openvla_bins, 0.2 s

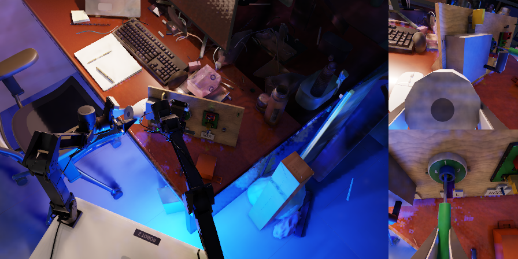R -71 -9 1285, 12 -1 99, 95 29 -11, 15. L -262 -58 1352, 83 -30 46, 54 58 -60, 71. Camera 1244, 0 -51 -86

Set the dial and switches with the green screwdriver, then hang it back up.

128 128 128 122 142 110 0 128 128 128 128 128 128 86
